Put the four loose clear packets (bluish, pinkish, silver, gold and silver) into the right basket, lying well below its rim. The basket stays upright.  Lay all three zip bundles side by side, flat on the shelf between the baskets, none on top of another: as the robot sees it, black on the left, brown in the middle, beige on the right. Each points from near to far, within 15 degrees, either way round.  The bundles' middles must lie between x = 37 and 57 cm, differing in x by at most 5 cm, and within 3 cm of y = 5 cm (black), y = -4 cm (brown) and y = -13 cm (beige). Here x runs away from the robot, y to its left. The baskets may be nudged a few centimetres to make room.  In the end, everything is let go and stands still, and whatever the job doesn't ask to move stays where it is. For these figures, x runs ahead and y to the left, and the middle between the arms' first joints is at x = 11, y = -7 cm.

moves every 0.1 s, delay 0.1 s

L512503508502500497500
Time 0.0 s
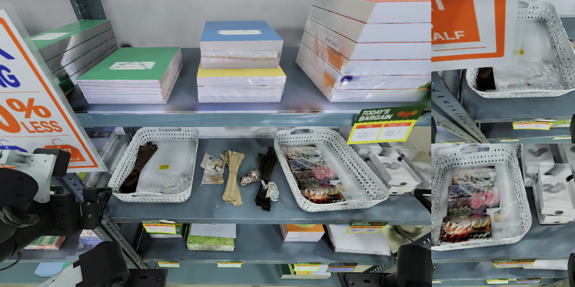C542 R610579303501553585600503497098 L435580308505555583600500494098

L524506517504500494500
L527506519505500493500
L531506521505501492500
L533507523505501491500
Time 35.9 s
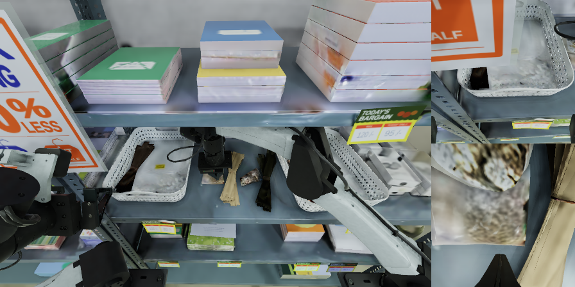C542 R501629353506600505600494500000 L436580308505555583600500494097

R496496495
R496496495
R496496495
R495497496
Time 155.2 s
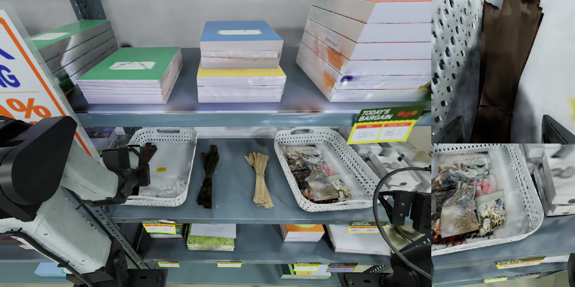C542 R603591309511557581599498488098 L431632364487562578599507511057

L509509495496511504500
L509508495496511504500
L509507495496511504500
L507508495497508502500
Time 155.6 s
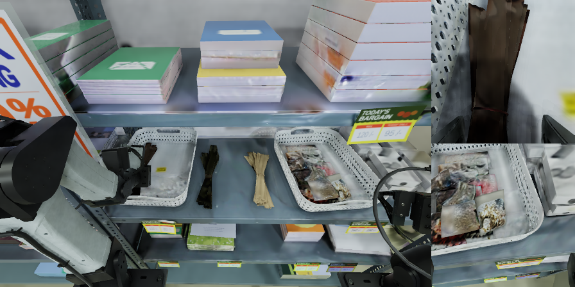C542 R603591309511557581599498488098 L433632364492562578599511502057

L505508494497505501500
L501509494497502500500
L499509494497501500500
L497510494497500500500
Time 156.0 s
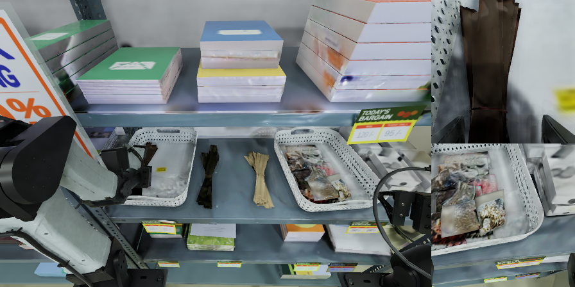C542 R603591309511557581599498488098 L434632364494562578599512498057

L496511494497500501500
L498510495497500501460
L500509495497501500460
L501508495497501500463
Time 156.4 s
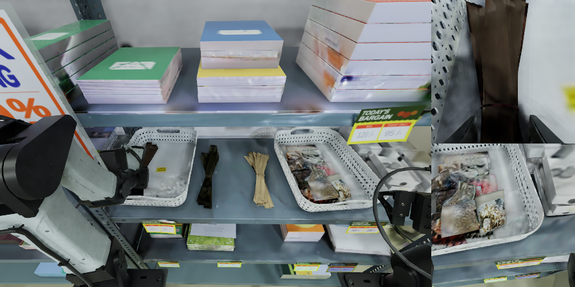C542 R603591309511557581599498488098 L432633364493562578599513498035

L501508495497501500469
L501508495497501500469
L501508495497500500469
L501508495
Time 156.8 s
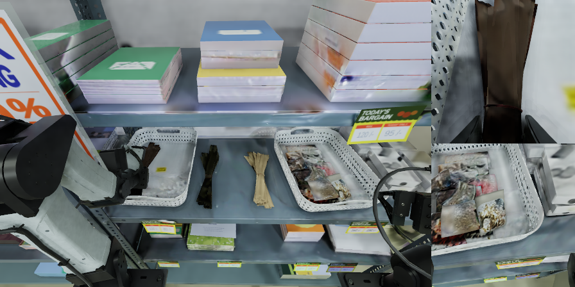C542 R603591309511557581599498488098 L432633364493562578599513498032

L501507495
L501495496499500500490
L501483496501500500490
L501473495502501500490
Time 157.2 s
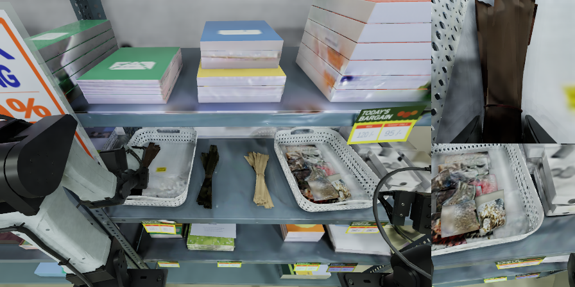C542 R603591309511557581599498488098 L432633364493562578599513498032

L501466496504501500490
L501473498503500500490
L501485499
L501493500
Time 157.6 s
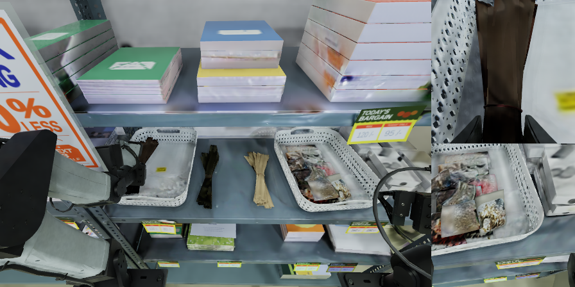C542 R603591309511557581599498488098 L432626363493560580599514498032

L500492502
L500489505
L500487506504500500490
L499487507504500500490
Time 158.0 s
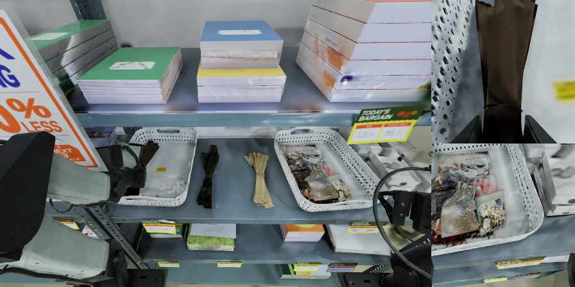C542 R603591309511557581599498488098 L432627361493563578599513498032

L499489507504500500490
L500493505
L500496503
L500497502
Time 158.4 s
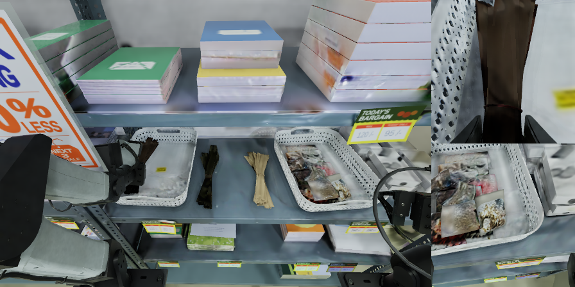C542 R603591309511557581599498488098 L432625362493561579599514498032

L500497502
L500497502
L500497502
L500497502
L499497502
L500498502
L500498502
L499499501
L500499501
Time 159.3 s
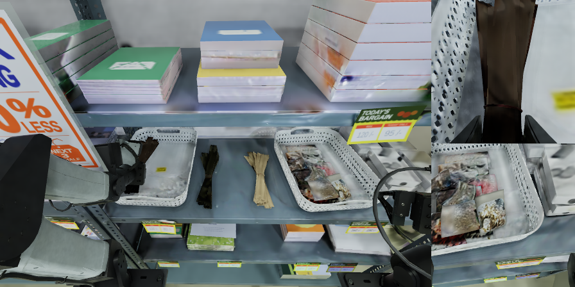C542 R603591309511557581599498488098 L432624362494560580599514498032

hold
hold
hold
hold
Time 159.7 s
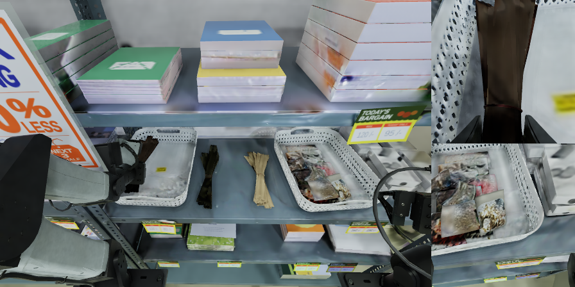C542 R603591309511557581599498488098 L432624363494559580599514498032

hold
L497490501505497504490
L495479503512494509490
L494470500516489512490
L496469494517486514490
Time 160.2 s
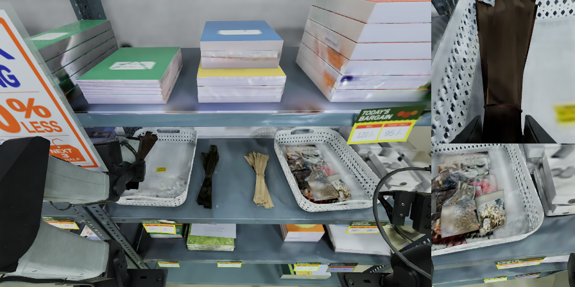C542 R603591309511557581599498488098 L432619365491553584598517500032

L507475489511485512490
L516479488506485510490
L510489488502487507490
L509496484497487505490
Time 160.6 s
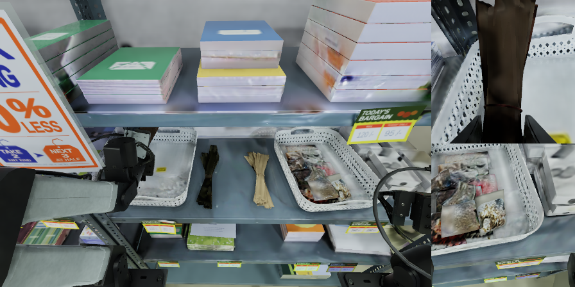C542 R603591309511557581599498488098 L441608365483537591596526507032

L511499483494488504490
L522496483494491504490
L526492483495493503490
L523495481494492503490
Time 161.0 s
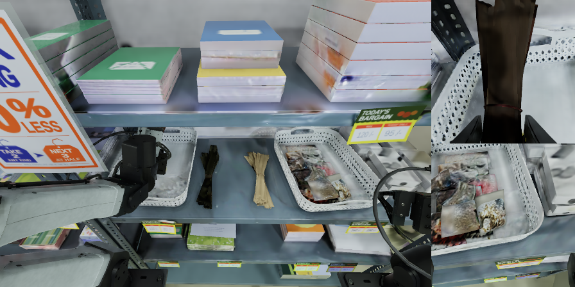C542 R603591309511557581599498488098 L450604363480536591596528510032

L522496480494492503490
L509501483494491504490
L509503484494492504490
L514505485494493504490
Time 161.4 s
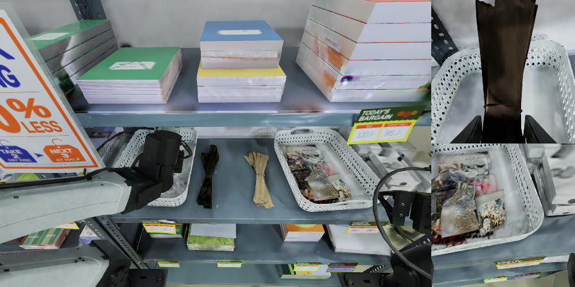C542 R603591309511557581599498488098 L462599359482537591596526509032

L526503484495496503490
L519506487495496504490
L516513488494495505490
L518517488493495505490
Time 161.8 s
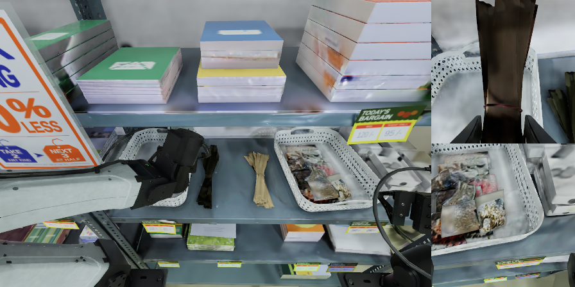C542 R603591309511557581599498488098 L473597357486539591597521506032

L527518488492497504490
L519515489493496504490
L516519490493496504490
L516524490493496504490
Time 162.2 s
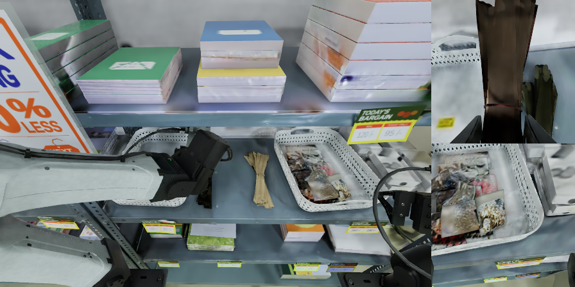C542 R603591309511557581599498488098 L485599354490544589598517502031

L523529489492497504490
L516525490493497505490
L515526491493496505490
L516529492492497504490
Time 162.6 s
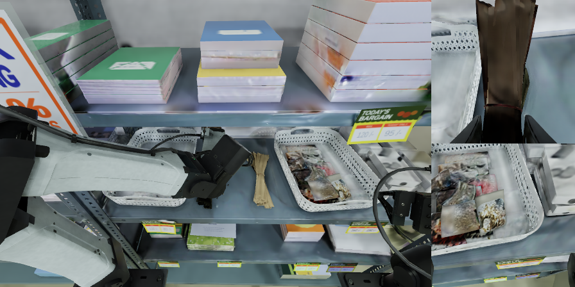C542 R603591309511557581599498488098 L496604353493549587599513500031

L521534491491498504490
L522540490490498504490
L523542490489498504490
L516537491490498505490
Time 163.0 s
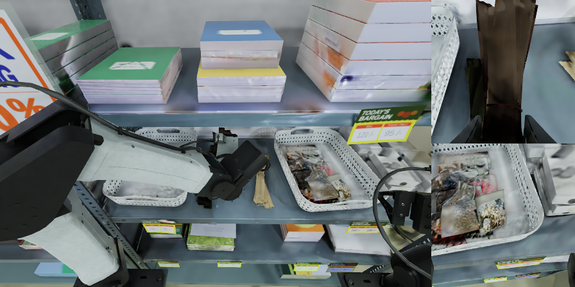C542 R603591309511557581599498488098 L505609352495554584600509500031

L515538494490497504490
L513539496490497504490
L507534496492497506490
L504535497493498507490
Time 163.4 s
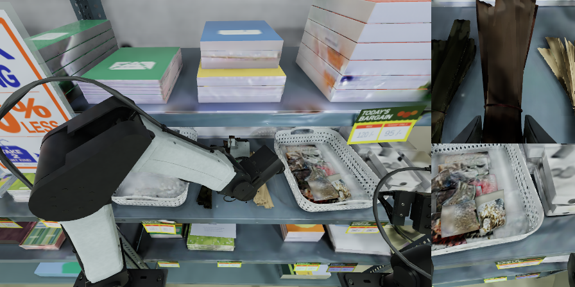C542 R603591309511557581599498488098 L516618353498561579600503500031

L501533498494498507490
L501531500495498507490
L495531498496498507490
L491529497498498508490
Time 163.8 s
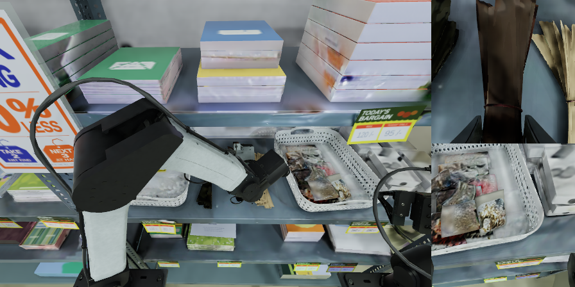C542 R603591309511557581599498488098 L520625353498564577600502501031

L488527497499498508490
L486527496499498509490
L484525495499499509490
L482525494498499511490
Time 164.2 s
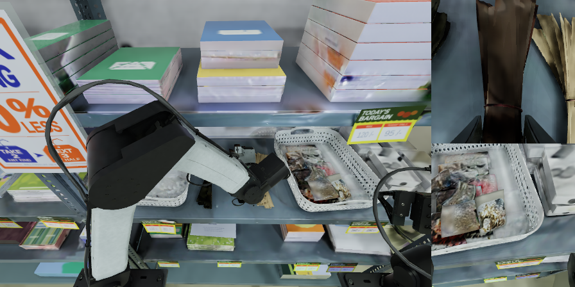C542 R603591309511557581599498488098 L521628354499564577600500501031

L479527492497499512490
L478527491497498513490
L478526491497499513490
L478525491497499513490
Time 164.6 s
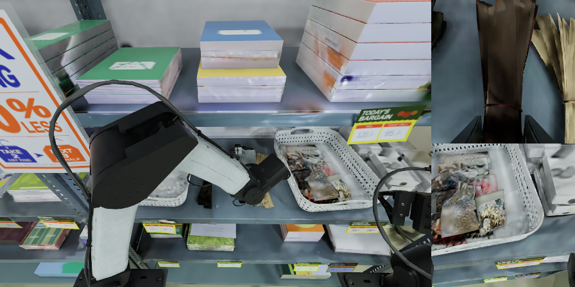C542 R603591309511557581599498488098 L522628354500564577600499501031

L478524491497499513490
L478524491497499513490
L478524491497499513490
L479520492497499512532
L484514492497499509532
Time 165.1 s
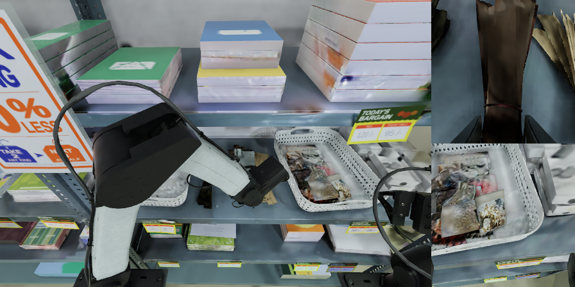C542 R603591309511557581599498488098 L521629354498563578600500502031

L487511492496500508528
L493504495498500505500
L496501497499500503500
L496500497
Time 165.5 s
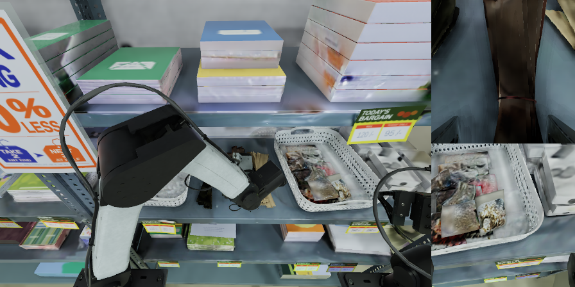C542 R603591309511557581599498488098 L518633353494564576600507502063

L496500497
L496500497
L497500498
L498500498
L498499499
hold
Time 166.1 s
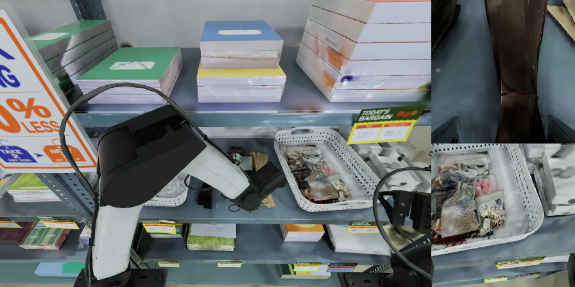C542 R603591309511557581599498488098 L517634352493565576600509502063

L499498501
L500498501
L500498501
L500498501
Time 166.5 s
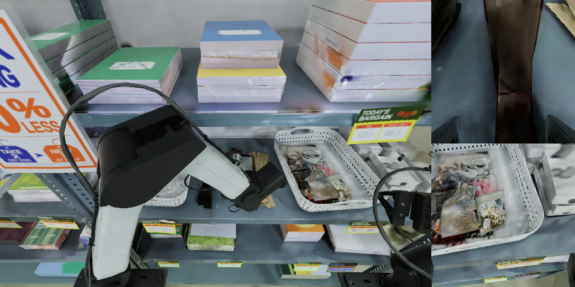C542 R603591309511557581599498488098 L517634352492565575600509502063

L500498501
L500498501
L500498501
L501498501
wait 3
L498484499499500502500
L495470498498500504500
L493452497
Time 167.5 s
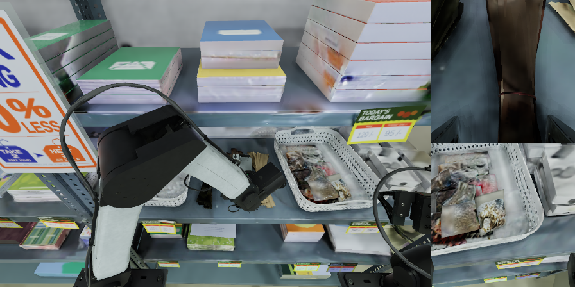C542 R603591309511557581599498488098 L515634351491566575599512502063

L495436498502500500500
L487437486504501497500
L477447472505502498500
L467464467503502500535
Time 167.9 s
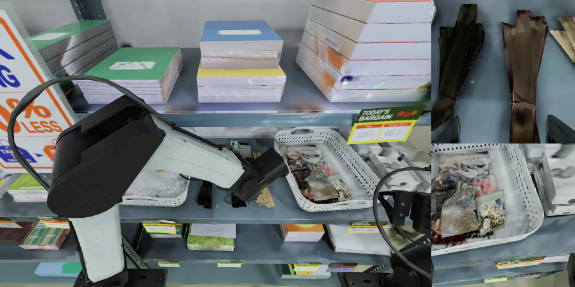C542 R603591309511557581599498488098 L513618349491564576599511502063

L460479468500502503535
L460486476498501503519
L460488478498501503500
L461487478498501503500
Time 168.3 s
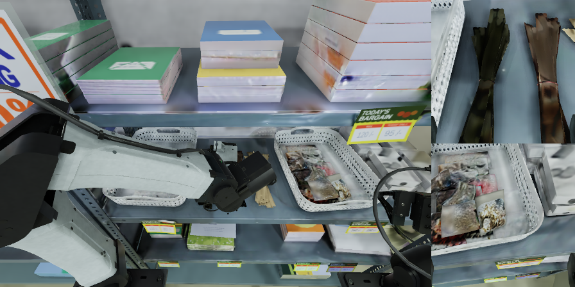C542 R603591309511557581599498488098 L501610340493563577599512500098

L461488478498502503500
L459489478498502503500
L457490478498502503500
L457491478498502504500
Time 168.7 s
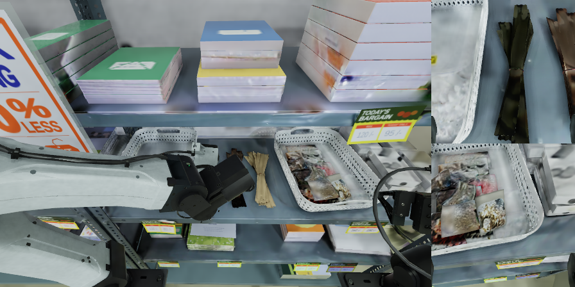C542 R603591309511557581599498488098 L491606334493563577599512499098

L458492479498503504500
L457493479498503504500
L460495481498503504500
L460495481498503504500
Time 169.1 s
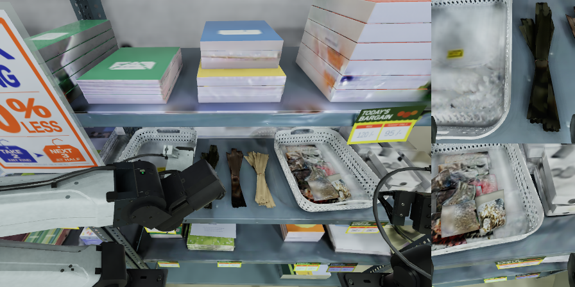C542 R603591309511557581599498488098 L477602328495563578599510498098

L459495481498504505500
L464497483498504505500
L462495482498504505500
L460494482498504505500
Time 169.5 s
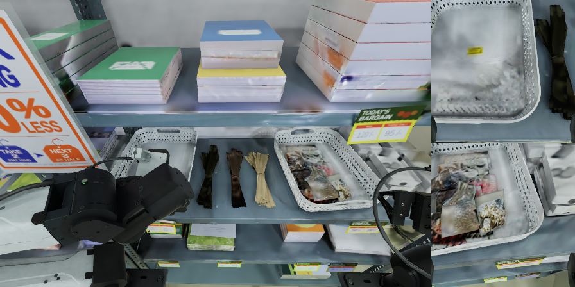C542 R603591309511557581599498488098 L465598323498561579600507497098

L460494482498504505500
L462492483498504505500
L466491484497504506500
L471488486497503504500
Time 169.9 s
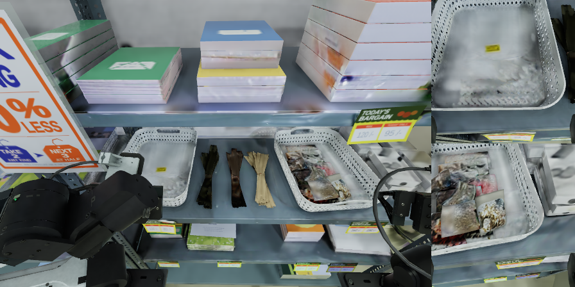C542 R603591309511557581599498488098 L454595318499560580600508495098

L477486487498503502500
L483489489497504501500
L484485489499504498500
L484478489501504495500
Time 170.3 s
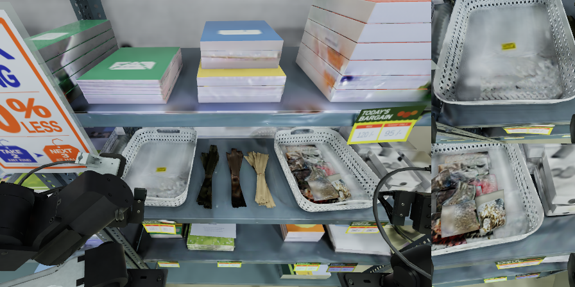C542 R603591309511557581599498488098 L446592316497560580599510496098

L490480491501505495500
L496488494500504497500
L499495496499503499500
L498495498
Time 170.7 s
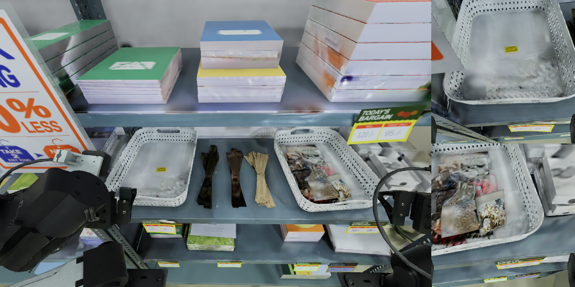C542 R603591309511557581599498488098 L443588314501559581599508493098

L499494499
L500494499500501497500
L500494500501501497500
L500496500
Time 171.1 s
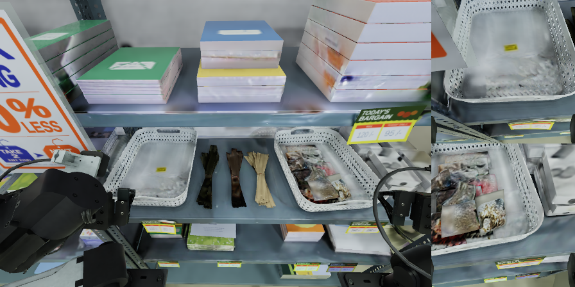C542 R603591309511557581599498488098 L443588313502560580599507492098

L499498501
hold
hold
hold
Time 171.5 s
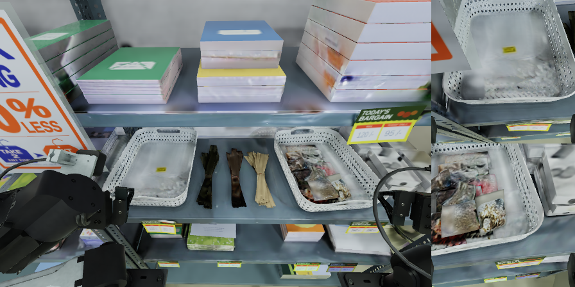C542 R603591309511557581599498488098 L443587313503559581600505492098

hold
hold
hold
hold
